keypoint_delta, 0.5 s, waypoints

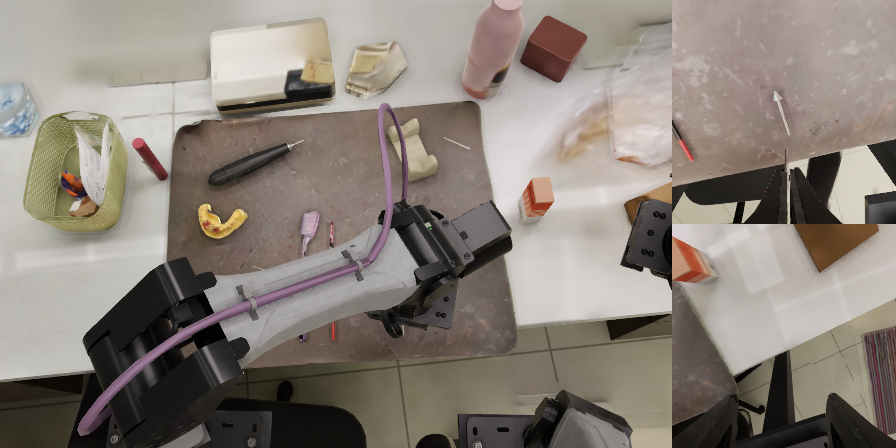R 317 647 197, 8 97 22, 93 0 -36, 46. L 53 771 166, 2 100 0, 98 -2 -21, 1. Camera 861, -5 94 34, 100 5 0

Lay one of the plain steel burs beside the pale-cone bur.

R500500500 L537574501490500502498499493
